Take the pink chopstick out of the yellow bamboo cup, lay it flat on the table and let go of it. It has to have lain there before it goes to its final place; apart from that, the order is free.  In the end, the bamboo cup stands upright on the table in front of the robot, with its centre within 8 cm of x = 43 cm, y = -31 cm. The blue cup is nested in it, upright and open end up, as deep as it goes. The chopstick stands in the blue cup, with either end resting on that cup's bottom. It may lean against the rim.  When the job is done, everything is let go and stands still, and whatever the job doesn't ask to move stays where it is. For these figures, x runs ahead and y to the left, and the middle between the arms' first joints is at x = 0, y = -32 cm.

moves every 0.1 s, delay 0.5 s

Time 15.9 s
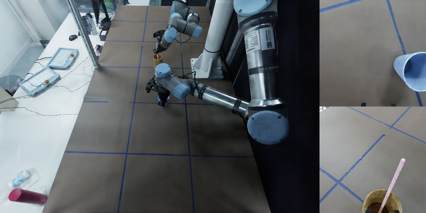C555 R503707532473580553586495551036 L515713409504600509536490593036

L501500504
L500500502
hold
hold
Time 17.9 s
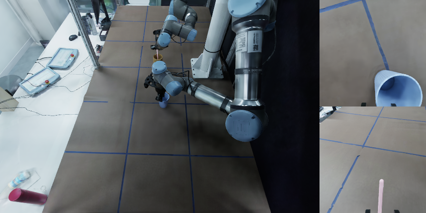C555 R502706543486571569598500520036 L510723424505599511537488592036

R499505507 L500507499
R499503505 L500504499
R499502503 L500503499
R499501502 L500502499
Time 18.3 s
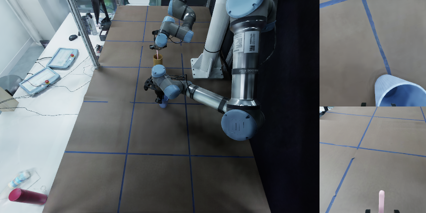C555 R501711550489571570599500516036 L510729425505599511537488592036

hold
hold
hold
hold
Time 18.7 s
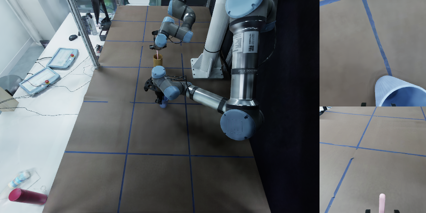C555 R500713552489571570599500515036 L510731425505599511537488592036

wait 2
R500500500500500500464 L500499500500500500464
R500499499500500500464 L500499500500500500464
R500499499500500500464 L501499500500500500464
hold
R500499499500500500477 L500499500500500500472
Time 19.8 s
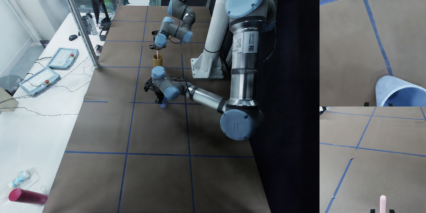C555 R500713553490571570599500515015 L510732425505599511537488592021

R498462514 L499461505
R497448524492500499493 L497450521500503500495
R496438533487500498493 L495443535500505500495
R495434547477500497493 L493445556500508501495
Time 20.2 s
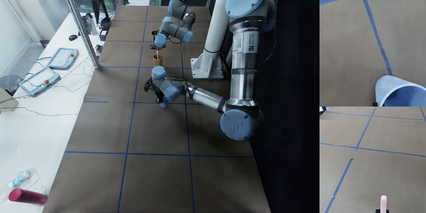C555 R500712553490571570599500515007 L510731425505599511537488592005

R493434558469500496493 L491450572501510501495
R492458572464499495493 L490456583501512501495
R491481583461499495493 L489461590501513500495
R490508587462499495493 L489464593500514500495
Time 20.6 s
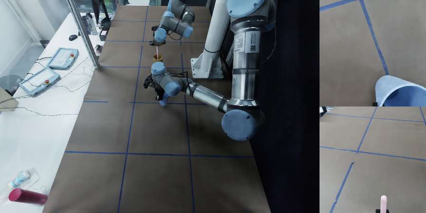C555 R500704555490573568599500515007 L510723426505599511538488592005

R490527590464499496493 L489465595500514500495
R491543586465499496493 L489465596500514500495
R492554583467499496493 L489465596500514500495
R494568570469499496493 L489467596500513500495
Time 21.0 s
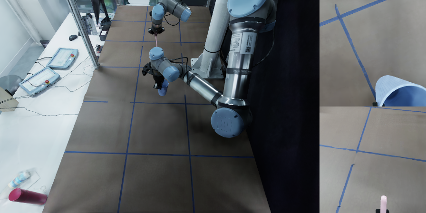C555 R497690568493586550599500514007 L507711442506599511545488589005

R496579558472499496493 L489468597500513500495
R498589541475500497493 L488473598500514500495
R500597529479500497493 L488477599500514500495
R501598519481500497493 L488485600500514500495
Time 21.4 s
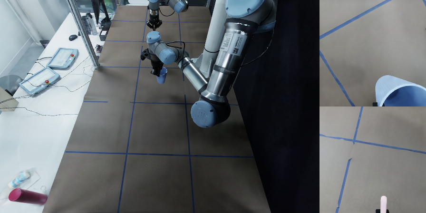C555 R494695588497598521599500515007 L504703464507599510554488583005

R502598513483500498493 L489492601500514500495
R504588508486500498493 L490498597500514500495
R504578506489500498493 L490502592500513500495
R504562505493500499493 L492503578500511500495
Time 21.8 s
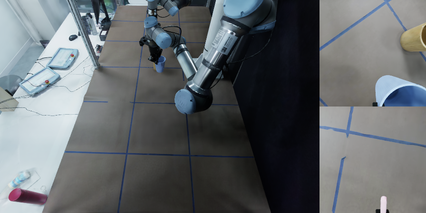C555 R492713602500600497599500515007 L501695487508599509563488576005

R503549504496500499493 L493504566500509500495
R503535503 L495503548500507500495
R502525502 L497502533500505500495
R502515501 L498501520500503500495
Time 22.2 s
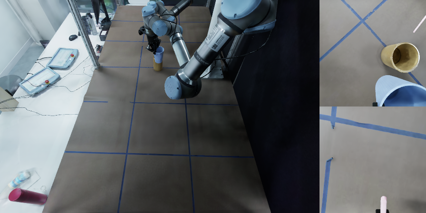C555 R491736605502598482599500515007 L497693511509599509572488569005

R501509500 L499501512
R501505500 L500501507
R501503500 L500500504
R501502500 L500500503
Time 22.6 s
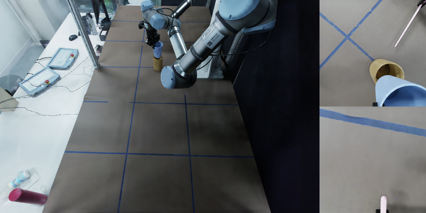C555 R492749606503597478599500515007 L495694527510599508577488563005

L500500502
hold
R501502501
R501502501
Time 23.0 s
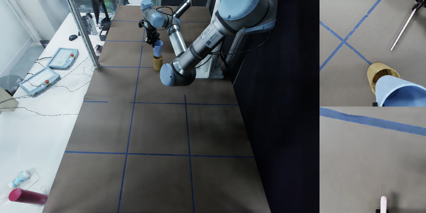C555 R492751606503597478599500515007 L495694530510599507578488561005

R501503501
R501504501
R500503501
R500503501
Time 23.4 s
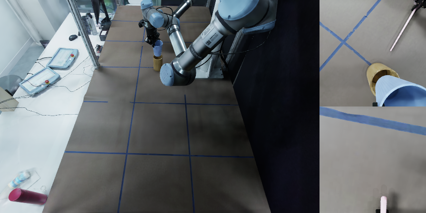C555 R492752606503597478599500515007 L495694531510599507578488561005

R500503500
R500503500
R500503500
R499502500
R499502499
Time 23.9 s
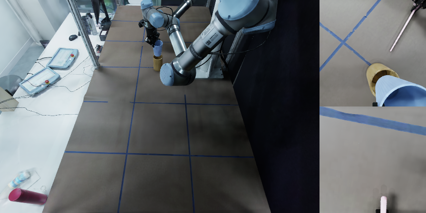C555 R492753606503597478599500515007 L495694531510599507578488561005

R499502499
R500500500
R500500500
R500499501
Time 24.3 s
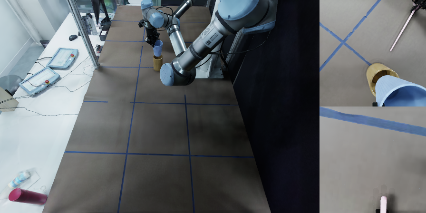C555 R492754606503597478599500515007 L495694531510599507578488561005

R500498501
R501497501
R501497500
R500497500
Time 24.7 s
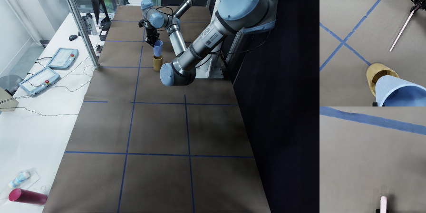C555 R492754606503597477599500515007 L495694531510599507578488561005

R500497500
R500498500
R499498500500500500529 L501505500
R499499500500500500529 L502510500
R499499500500500500529 L503518501
R499499500500500500529 L503524501
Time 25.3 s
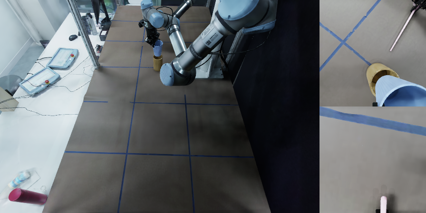C555 R492753606503597478599500515007 L495694531510599507578488561005

R499494501500500500518 L502528501
R499489502 L501529501
R500477500 L500529500
R501468498 L500529500
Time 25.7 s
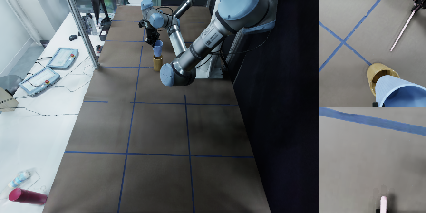C555 R492753606503597478599500515012 L495695531510599507578488561005

R502464493 L500529500
R503463488 L500529500
R502471489 L501527500
R502478490 L501526501
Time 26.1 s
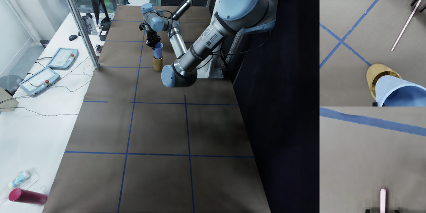C555 R492752606503597478599500515036 L495701531510599507578488561005

R501486493 L501521501
R501492495 L500517501
R500496497 L500511500
R500498498 L500507500
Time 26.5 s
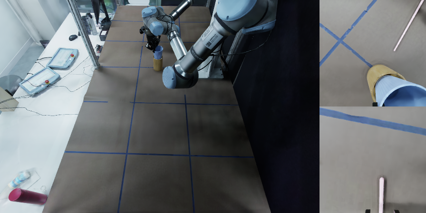C555 R492744605503597478599500515036 L495707531510599507578488561005

L500504500
L501503500
L501502500
hold
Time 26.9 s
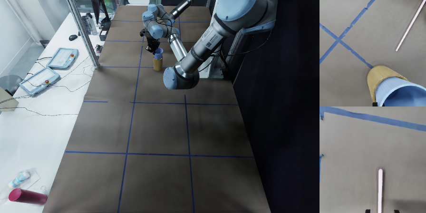C555 R493739603503597478599500515036 L495712531510599507578488561005

hold
R500504504 L500501501500500500532
R499507508 L500500500500500500532
R499514514 L500500500500500500532
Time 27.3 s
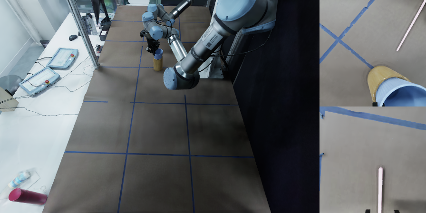C555 R493739603503597478599500515036 L495713531510599507578488561005

R498521520 L500500500500500500532
R499528517 L499492500500500500526
R499534513 L498484499500500500511
R500534507 L500467493
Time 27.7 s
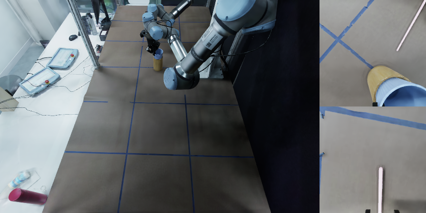C555 R493739602503597478599500515036 L496714531510599507578488561005

R501533502 L501450489
R501526499 L507445480
R501521497 L512445473
R501515498 L512456475
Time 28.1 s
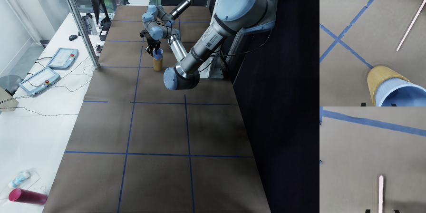C555 R492743606503597478599500515036 L496714531510599507578488561037

R501511498 L511469478
R501507499 L507480485
R501505499 L504488491
R501503500 L501493495
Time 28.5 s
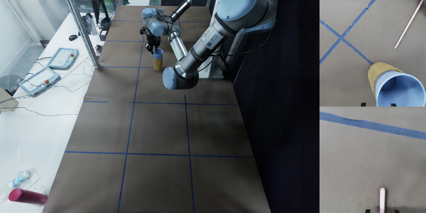C555 R492750607503597478599500515036 L496705528510599507578488561037

R501502500 L500496497
L500497499
hold
hold
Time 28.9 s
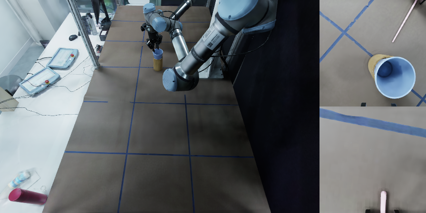C555 R492753606503597478599500515036 L499696523510599507578488561037

hold
hold
hold
R500500500500500500464 L498501494
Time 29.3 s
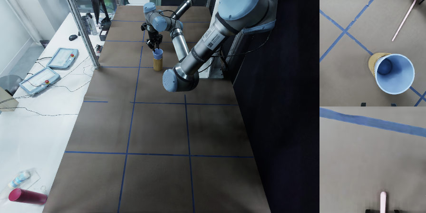C555 R492754606503597478599500515036 L500695522510599507578488561037

R500500500500500500464 L497500487
R500500500500500500464 L494500469499498501500
L491498453499497501500
R501500500500500500477 L488497432498495502500
R501500500500500500492 L485496416498494502500
